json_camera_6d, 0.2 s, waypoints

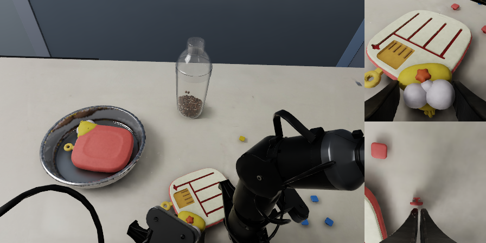R 104 222 470, -4 69 73, 33 69 -64, 0. L 8 208 472, 41 -15 90, 85 41 -32, 57. Camera 509, 4 -68 -73
{"right": {"position": [0.104, 0.222, 0.470], "rotation": [0.944, -0.214, 0.250, 0.327, 0.695, -0.641], "gripper": 0.000}, "left": {"position": [0.008, 0.208, 0.472], "rotation": [0.319, -0.900, -0.296, 0.855, 0.408, -0.320], "gripper": 0.057}}

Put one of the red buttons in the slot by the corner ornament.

{"right": {"position": [0.107, 0.217, 0.470], "rotation": [0.943, -0.211, 0.257, 0.329, 0.704, -0.630], "gripper": 0.000}, "left": {"position": [0.009, 0.208, 0.472], "rotation": [0.318, -0.900, -0.297, 0.855, 0.408, -0.321], "gripper": 0.016}}
